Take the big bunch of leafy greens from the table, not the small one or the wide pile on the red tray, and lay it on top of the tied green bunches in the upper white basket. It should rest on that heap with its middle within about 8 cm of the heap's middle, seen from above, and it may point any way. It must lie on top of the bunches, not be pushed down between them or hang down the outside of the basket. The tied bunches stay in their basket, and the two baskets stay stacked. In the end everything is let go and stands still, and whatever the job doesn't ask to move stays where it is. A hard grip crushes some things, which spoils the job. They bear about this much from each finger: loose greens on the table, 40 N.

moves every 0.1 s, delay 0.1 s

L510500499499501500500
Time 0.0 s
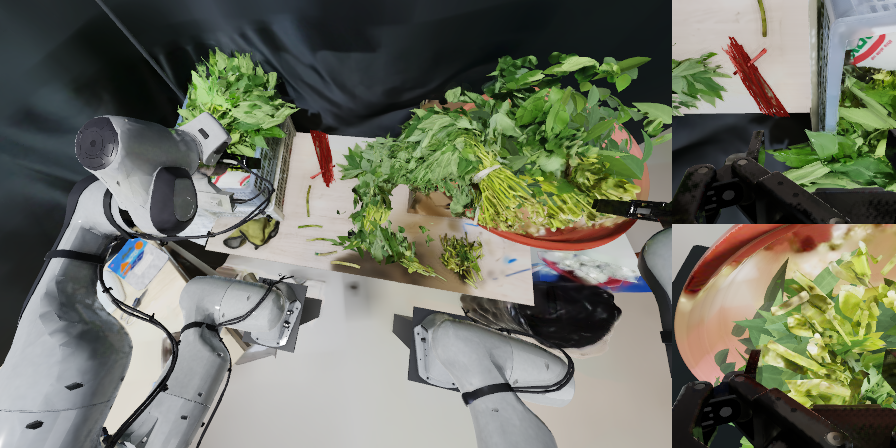C571 R640630299512587549402504517088e563582169 L426633340508588547401501516088e410589190

L520501499497502500500
L532501498495502500500
L535500499495502500500
L527500498497502499500
L526501498496502499500
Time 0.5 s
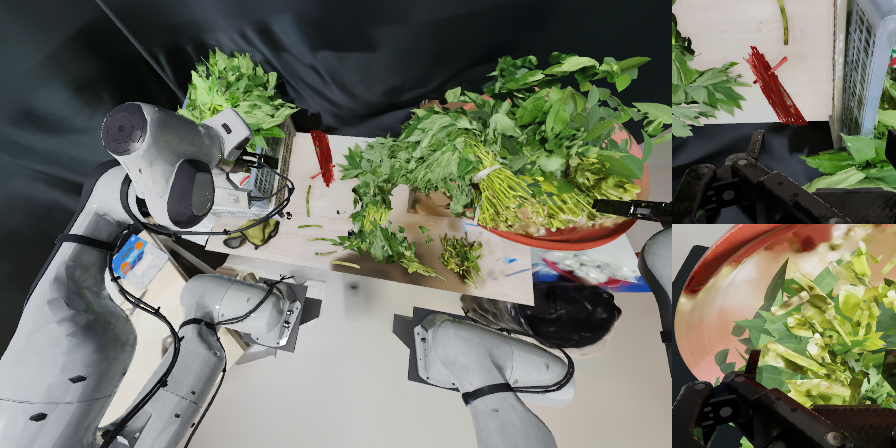C571 R640630299512587549402504517088e563582169 L438633339510590542402501520088e408586194

L529501497495502499500
L538500498495503500500
L538500498495503500500
L535501497495502499500
L536501498495502500500
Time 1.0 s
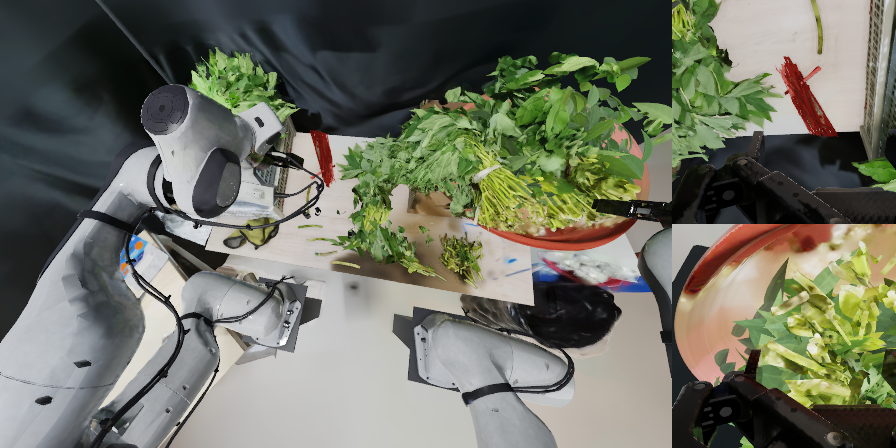C571 R640630299512587549402504517088e563582169 L455634337512593534403504525088e408580201

L536502498495503500500
L536503498495503500500
L535503498495503499500
L535506498494503499500
L536508498494503499500
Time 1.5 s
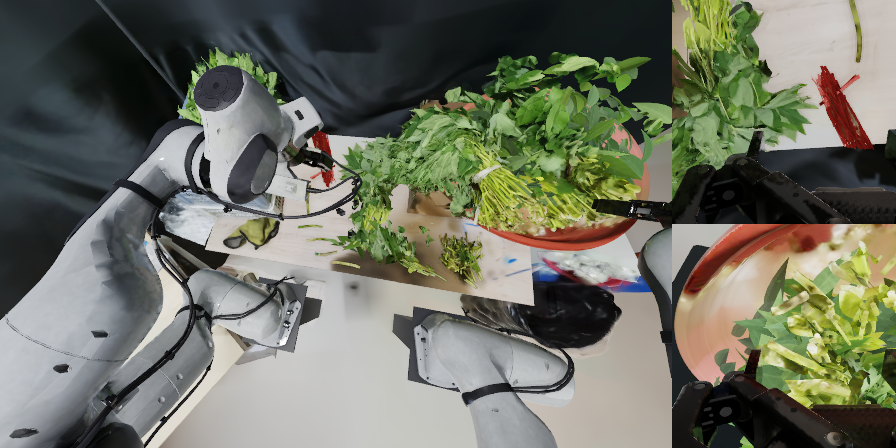C571 R640630299512587549402504517088e563582169 L473636336514596525405506530088e410573212

L535509499494503500500
L534512500494503500500
L532515500494503500500
L531517500494503499500
L530519501496502499500
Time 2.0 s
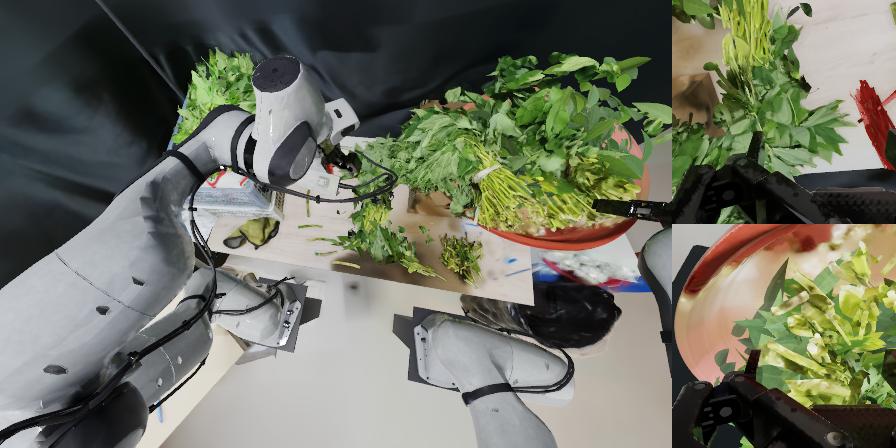C571 R640630299512587549402504517088e563582169 L490643335515598514407510535088e416566225

L527522502
L526525502499501500500
L523527501
L519530503
L515529504
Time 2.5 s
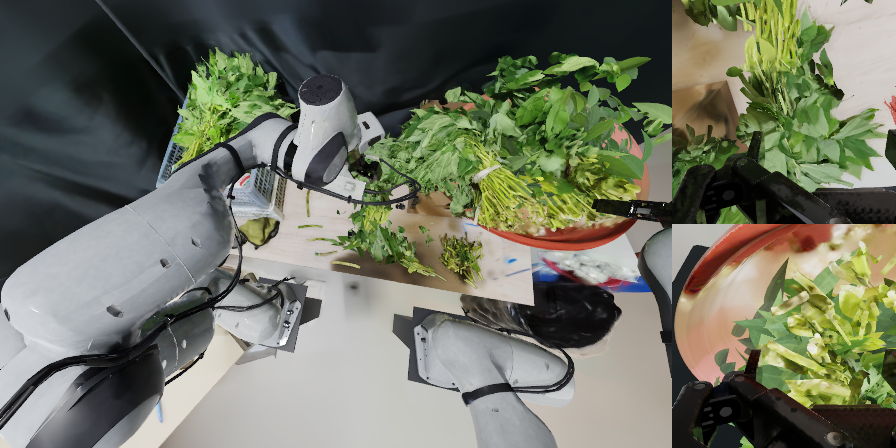C571 R640630299512587549402504517088e563582169 L503656336516598510408511536088e422563236

L511518502
L507513501
L505513501
L505517501
L505515502
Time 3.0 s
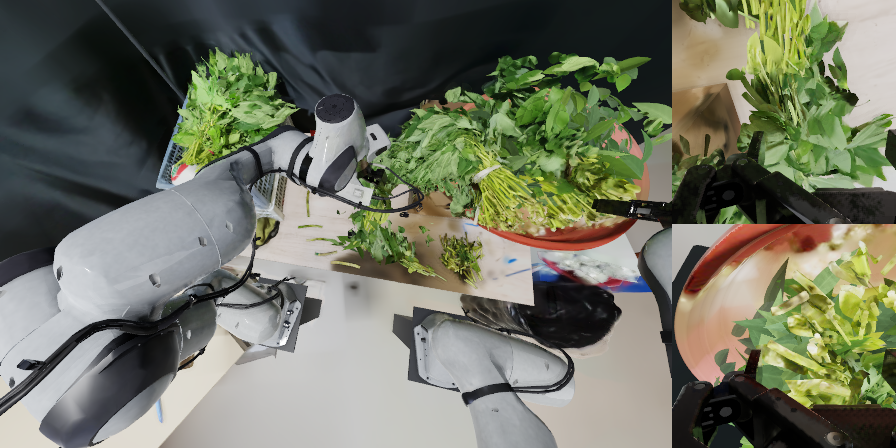C571 R640630299512587549402504517088e563582169 L507666337516598510408511536088e426563242

L503509501
L503507501
L503507501
L503507501
L503508501
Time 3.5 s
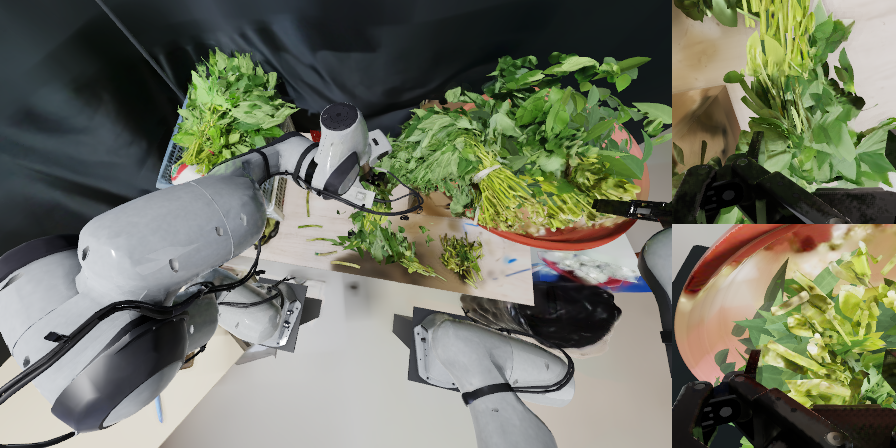C571 R640630299512587549402504517088e563582169 L509671337516598510408512536088e428563245

L503507501
L502504501
hold
hold
hold
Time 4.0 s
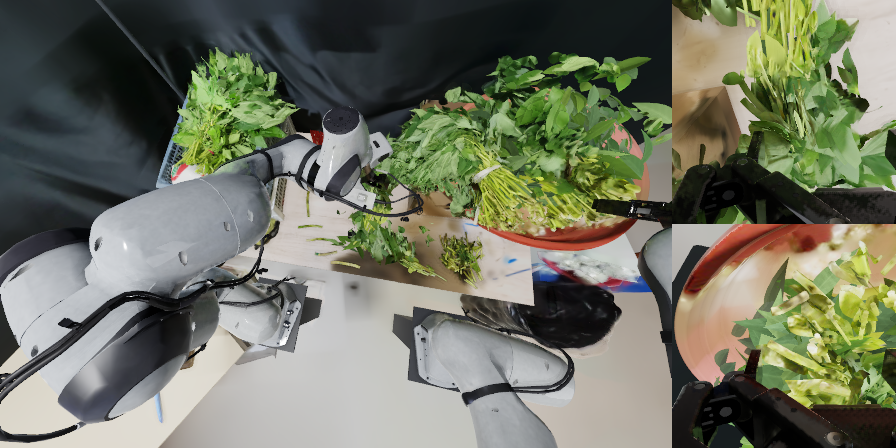C571 R640630299512587549402504517088e563582169 L510673337516598510408512536088e429563248

L504511502499500498500
L508523504499500497500
L510533505499500497500
L508530504
L507522502
L505517502
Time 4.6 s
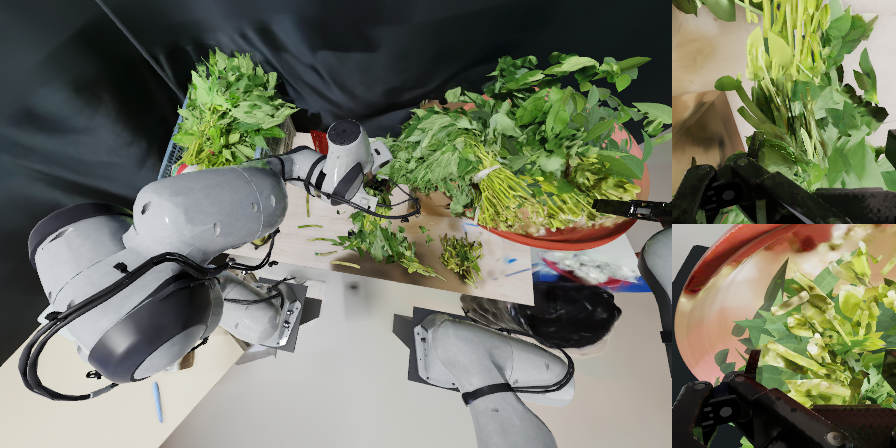C571 R640630299512587549402504517088e563582169 L513685339519598509408514536088e433563255

L503510502
L502508502
L502508501
L502511501
L502510501
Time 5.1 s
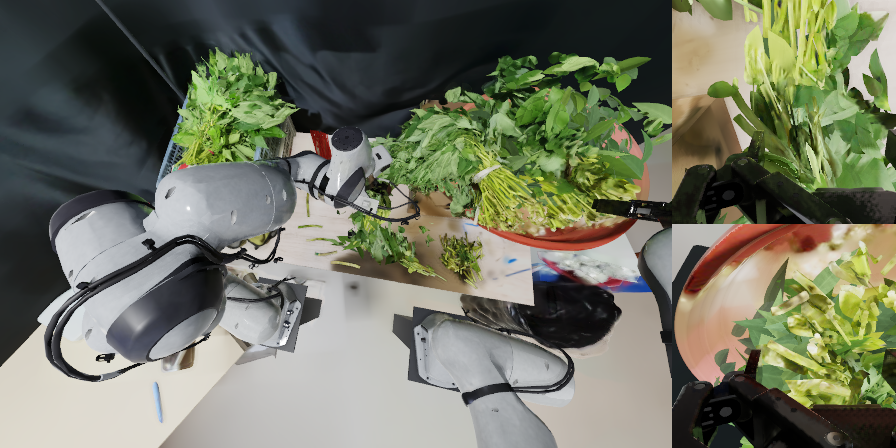C571 R640630299512587549402504517088e563582169 L514690339519598509408515536088e436564260

L502507501
L502507501
L501507501500500500460
L501507501500500500460
L501503501500500500460
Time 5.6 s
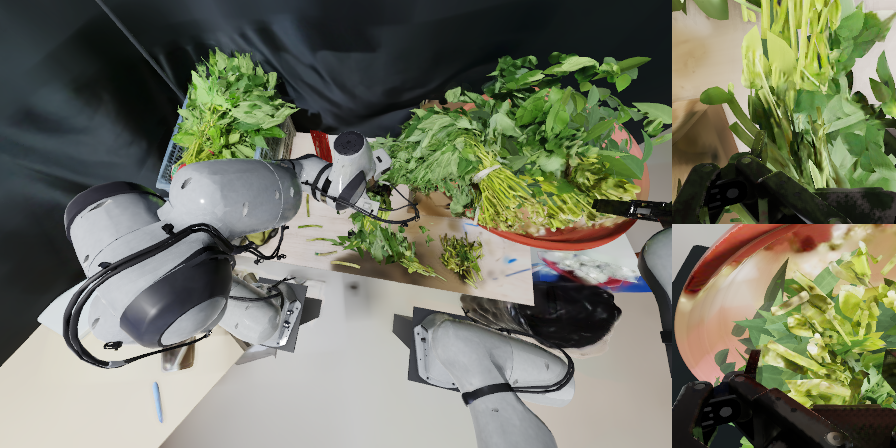C571 R640630299512587549402504517088e563582169 L515694340519598509408515536079e438565263

L500502501500500500460
L500502501500500500460
L500503501500500500460
L500503501500500500460
L500503501500500500460
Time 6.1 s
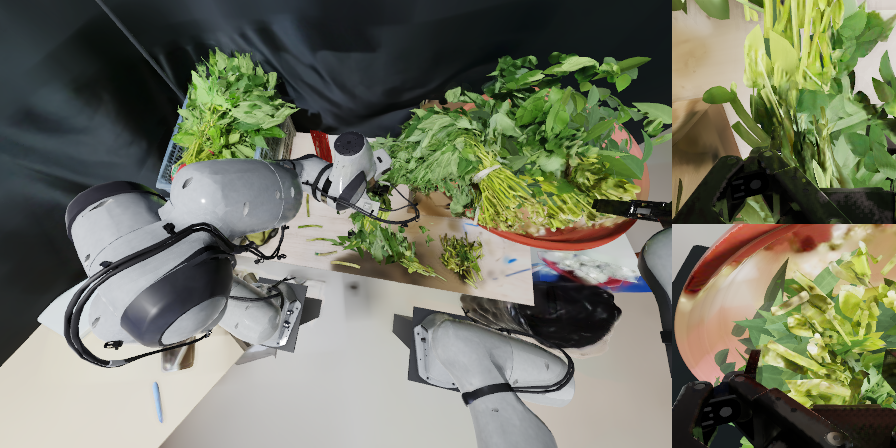C571 R640630299512587549402504517088e563582169 L515694340519598509408515536064e437565262

L500503501
L500503501
L500493501
L500484501
L498468502501500500490
L497458502502500499490
L492450502502500499490
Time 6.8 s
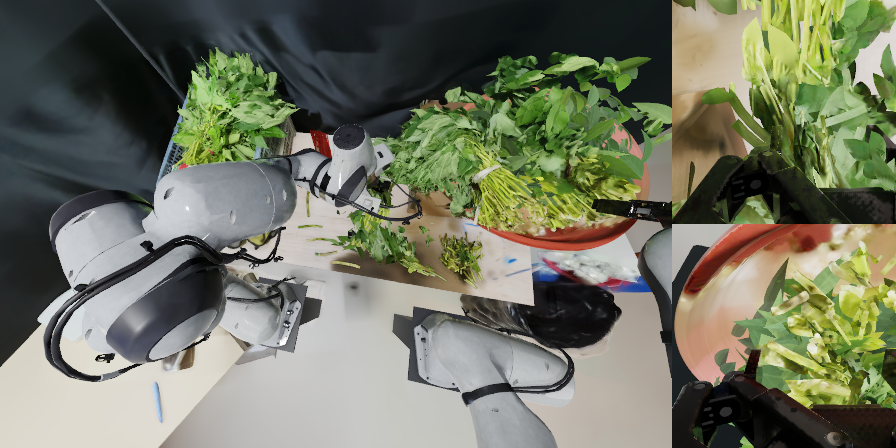C571 R640630299512587549402504517088e563582169 L515686340519598510408515536063e435564258

L489447502502500499490
L485445504502500499490
L484446505502500499490
L485447504502500499490
L487446504502501499490
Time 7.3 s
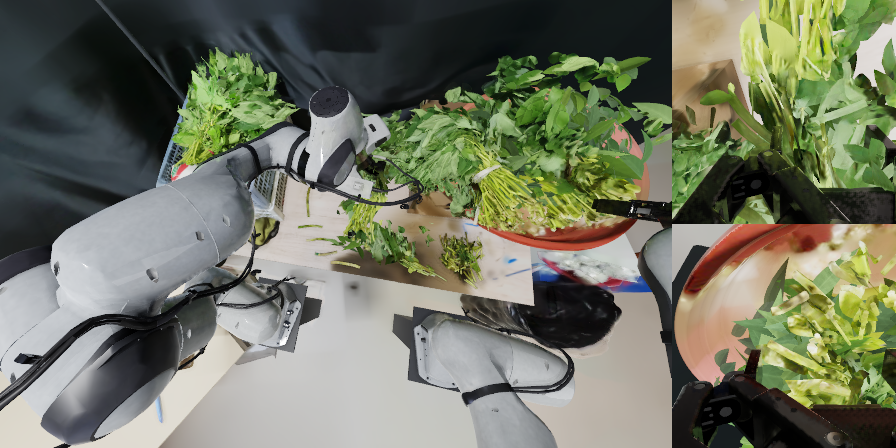C571 R640630299512587549402504517088e563582169 L509658342521597515408515536063e425563242

L491444503
L493444503
L497444502
L498443501
L497443501
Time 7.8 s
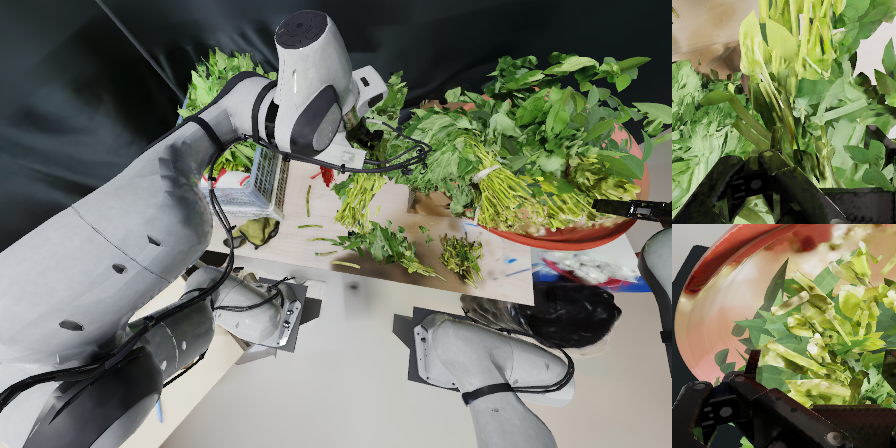C571 R640630299512587549402504517088e563582169 L505630343522596516408515537063e420564235

L494443503
L488446506
L483448509
L473454513
L467458516500499500490
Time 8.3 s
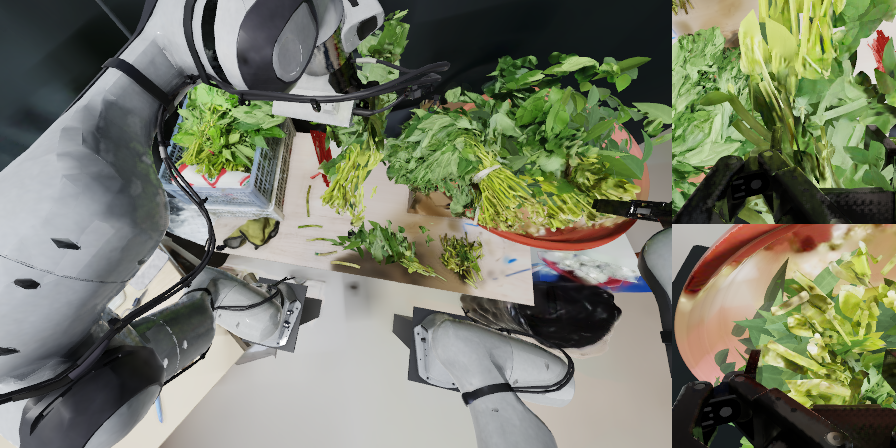C571 R640630299512587549402504517088e563582169 L499602346522596516408515537063e420564236

L466471516
L470481514
L472488513499500501490
L482491509
L481492509
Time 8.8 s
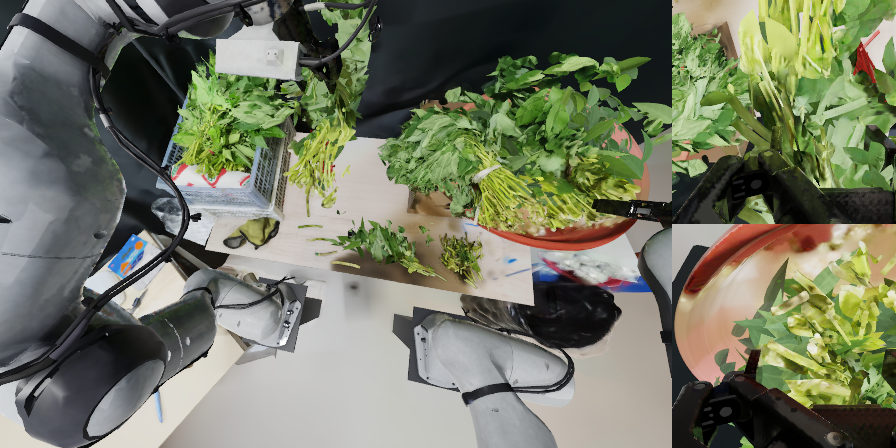C571 R640630299512587549402504517088e563582169 L482590353521596516407514535063e420563239

L476495512501500499490
L465495516
L478496510
L483497507500500500490
L478498511
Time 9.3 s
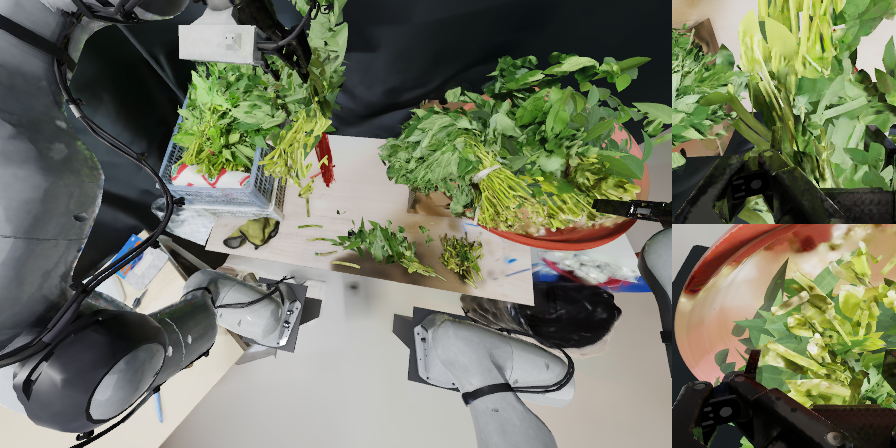C571 R640630299512587549402504517088e563582169 L470589358521596517407514534063e419563240

L465498516
L478498510
L482497509500500500490
L477498511
L465498516500499500490
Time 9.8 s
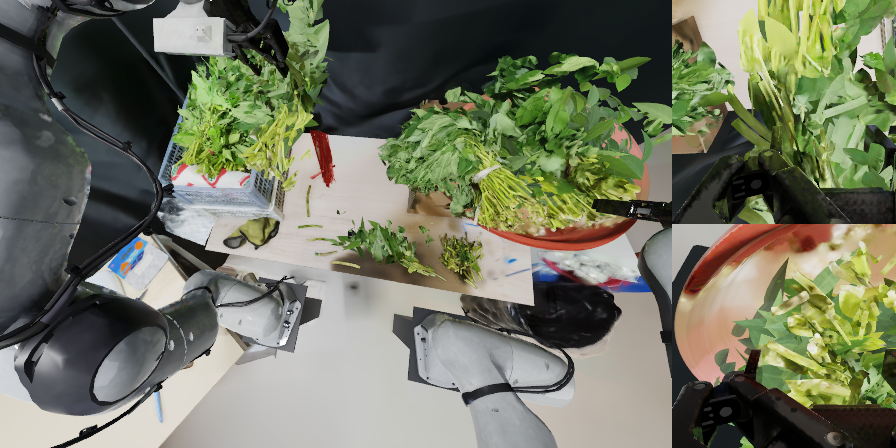C571 R640630299512587549402504517088e563582169 L458589364521596517407514533063e419563242

L478498510
L483497509
L477498511
L465498516500500499490
L478498510
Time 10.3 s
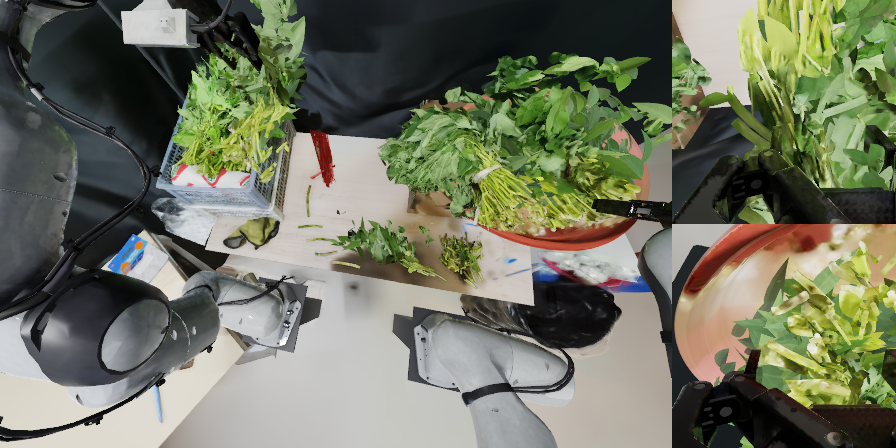C571 R640630299512587549402504517088e563582169 L443589370520596517406514532063e418563246

L483497509
L477497511500500500490
L465498516
L479498510
L484497510500500499490
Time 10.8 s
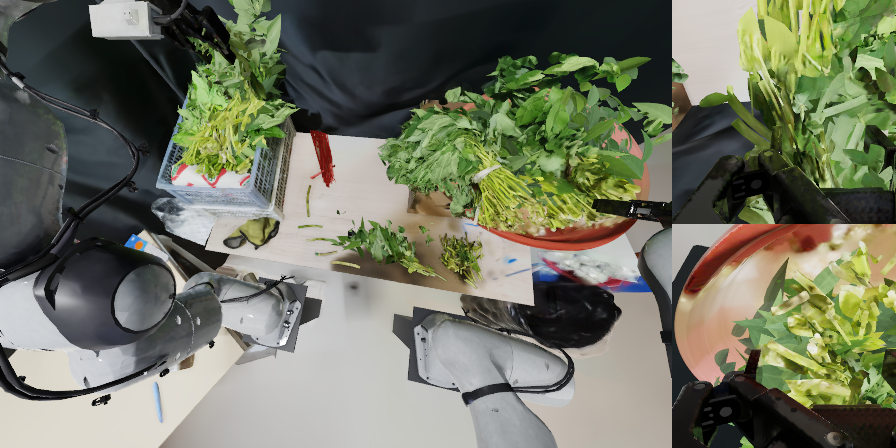C571 R640630299512587549402504517088e563582169 L429589376520596517406514531063e418563252

L477497512
L465498516
L479498510500500499490
L484498509
L478500511
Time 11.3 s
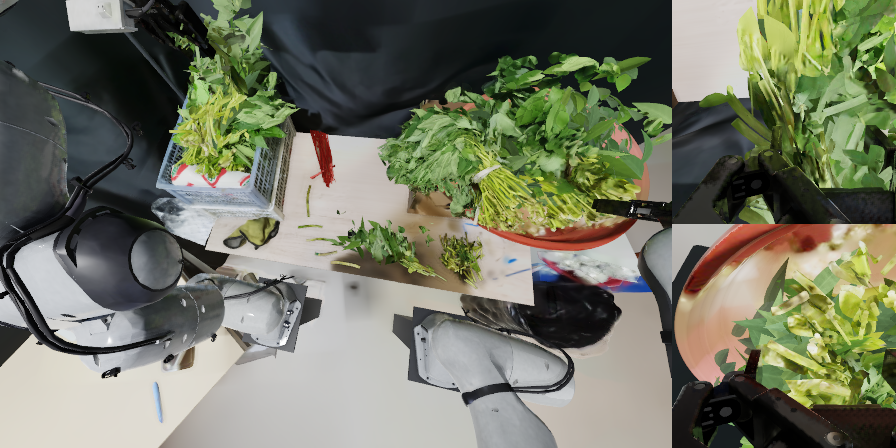C571 R640630299512587549402504517088e563582169 L417589382520596517406514530063e418563259

L465503516500499500490
L479501511
L488507508
L486516507
L477523510
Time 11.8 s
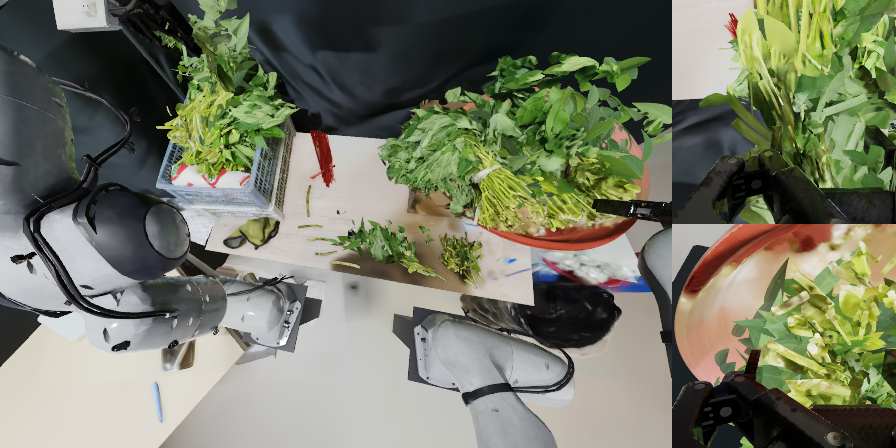C571 R640630299512587549402504517088e563582169 L405592387519597517405514528063e418564265

L485516509
L496511505
L499512502
L498516501
L498513501
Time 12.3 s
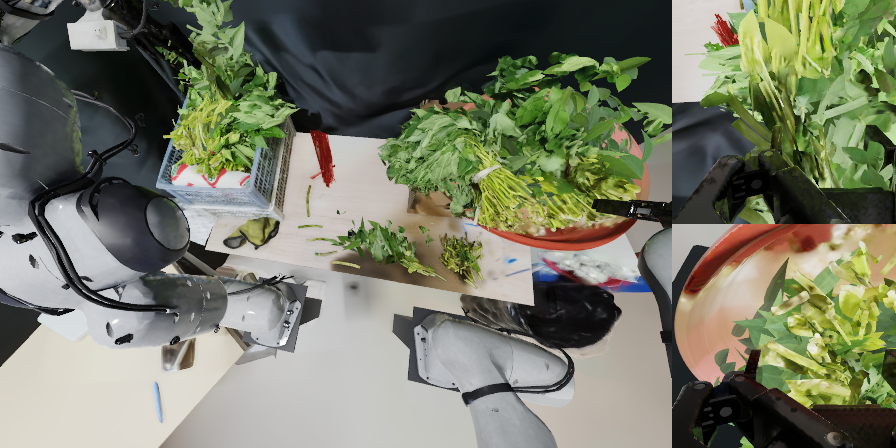C571 R640630299512587549402504517088e563582169 L400601389520597517405514529063e418565266

L499509501
L499505501
L500505501
L500506500
L500508500
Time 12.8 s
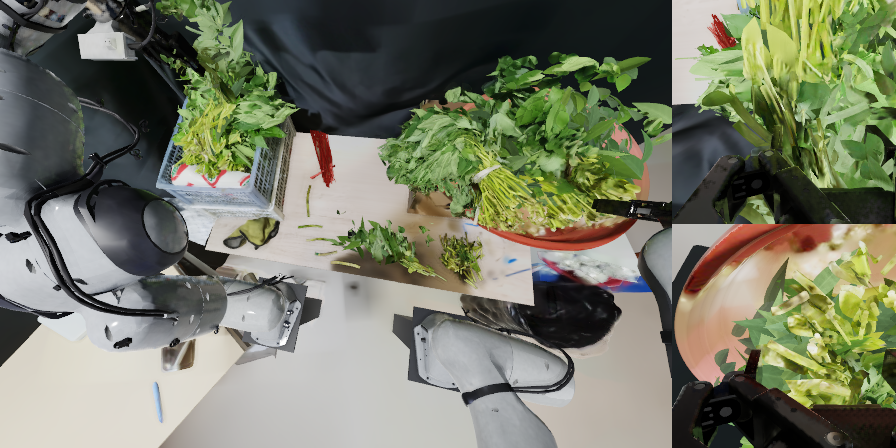C571 R640630299512587549402504517088e563582169 L399605390520597517405514529062e417564265

L500508501
L500506501
L500504502
L500503502
L500502502
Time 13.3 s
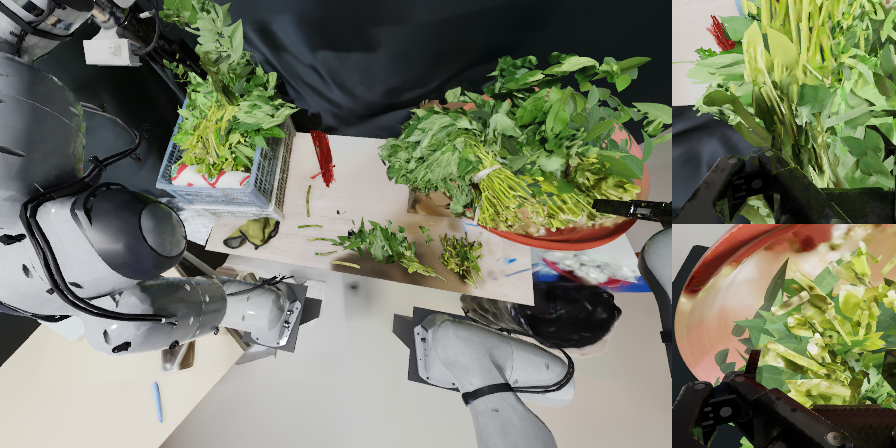C571 R640630299512587549402504517088e563582169 L399607389520596517405515529062e417564264

L500502502
L500502502
L500502502
L500502501
L500502501
L500501501501500500526
L499501501501500500526
L499501501500500500526
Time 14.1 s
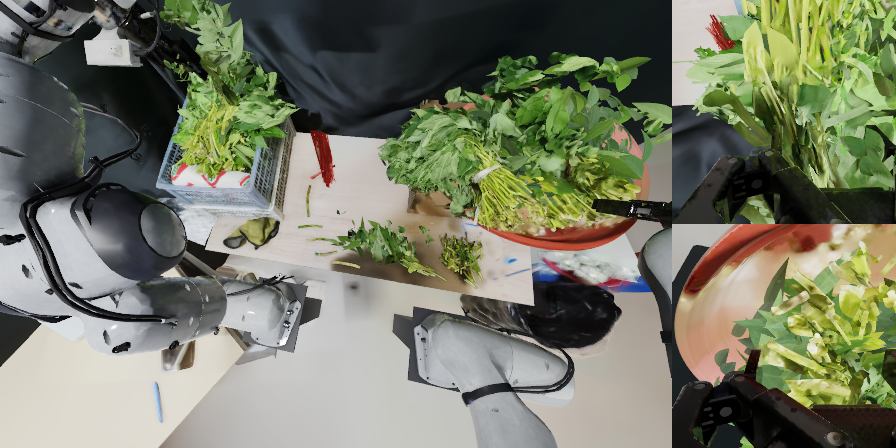C571 R640630299512587549402504517088e563582169 L399607390520596518405514529066e417564264

L500500499499500500518
L499492498500500500509
L498487497
L496479495
L494473494
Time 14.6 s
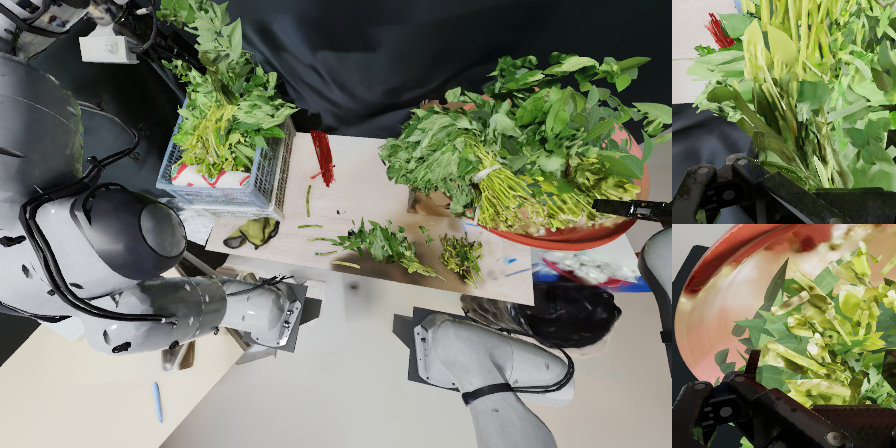C571 R640630299512587549402504517088e563582169 L399604389520596518405514529088e417564264

L492464491
L491460490
L490464479
L489472470
L492486472
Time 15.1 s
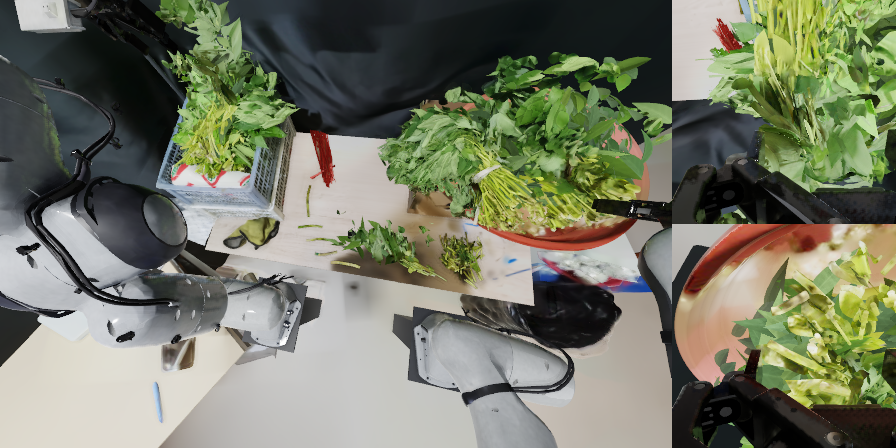C571 R640630299512587549402504517088e563582169 L394587382519596518405514529088e417565265

L495494480
L499501489
L499500491
L498498491
L498499491
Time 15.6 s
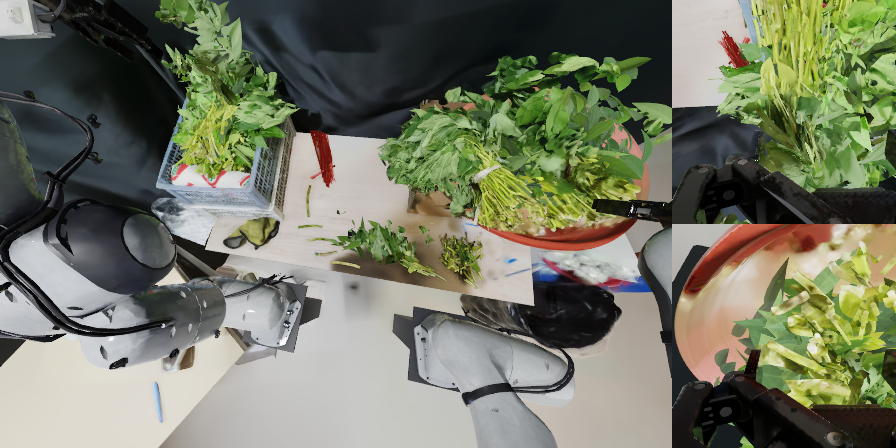C571 R640630299512587549402504517088e563582169 L392583374520596518405514529088e415563258

L499500493
L499499492
L499499492
L499499494
L500500498
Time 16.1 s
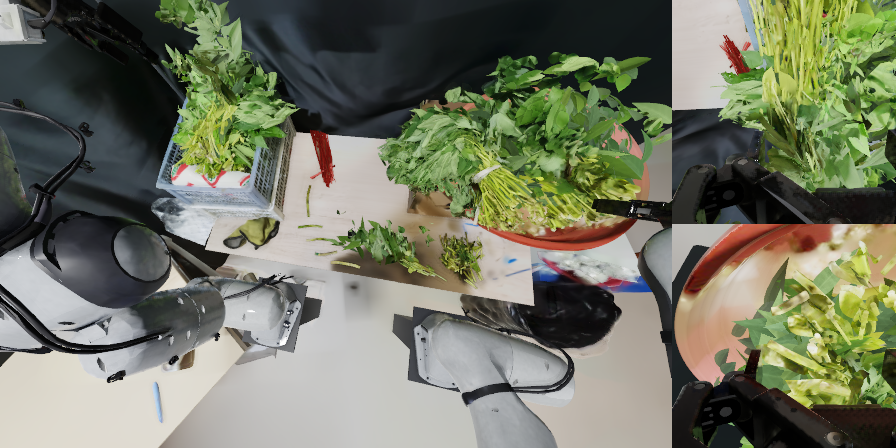C571 R640630299512587549402504517088e563582169 L391583370520596518405514529088e415563255

hold
hold
hold
hold
hold
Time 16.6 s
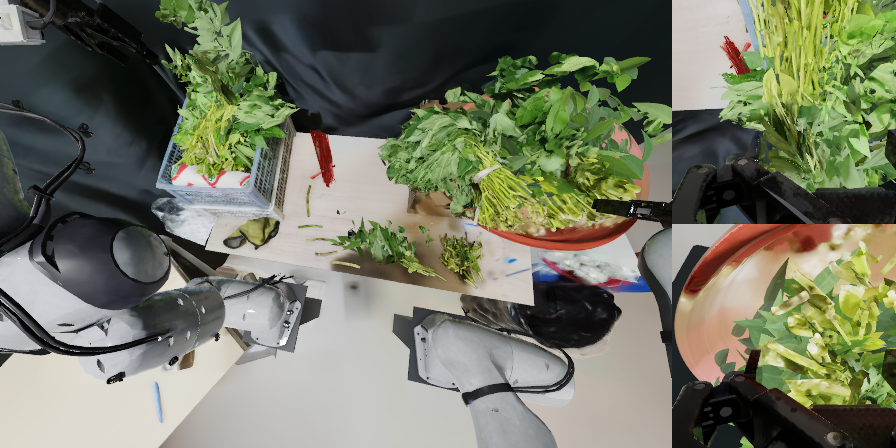C571 R640630299512587549402504517088e563582169 L391583370520596518405514529088e415563255

hold
hold
hold
hold
hold
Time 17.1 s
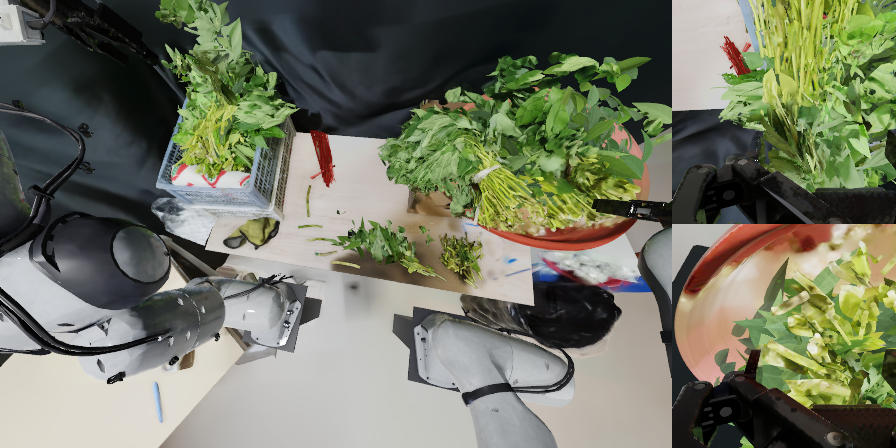C571 R640630299512587549402504517088e563582169 L391583370520596518405514529088e415563255

hold
hold
hold
hold
hold
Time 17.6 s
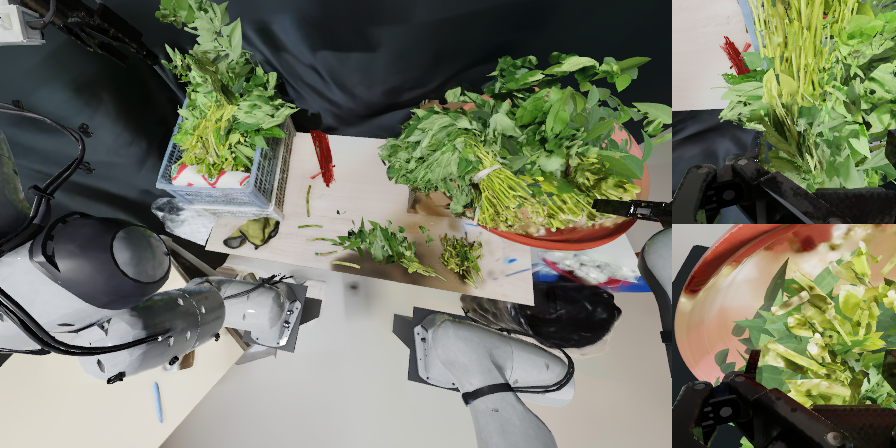C571 R640630299512587549402504517088e563582169 L391583370520596518405514529088e415563255

done
